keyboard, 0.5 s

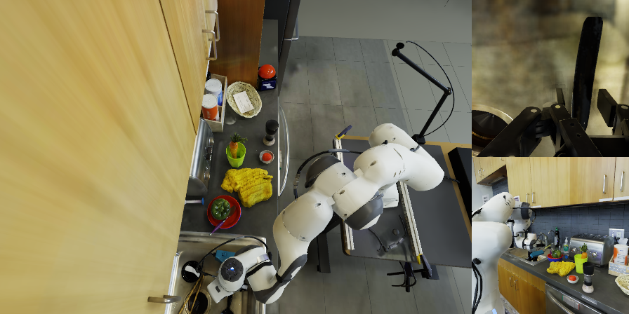R -27 1202 -6, -3 99 -14, 98 1 -18, 39. Camera 1226, 0 89 45, 100 1 0

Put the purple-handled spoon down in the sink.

> d4 r63 w34 k1 e4 x1
